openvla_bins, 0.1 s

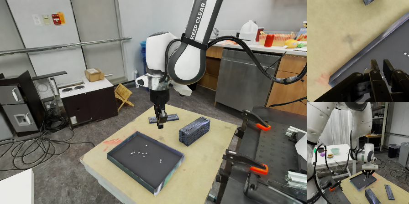R 28 93 652, 3 88 47, 20 45 -87, 15. Camera 398, -4 -88 -47

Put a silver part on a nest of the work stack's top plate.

113 140 128 129 141 135 45
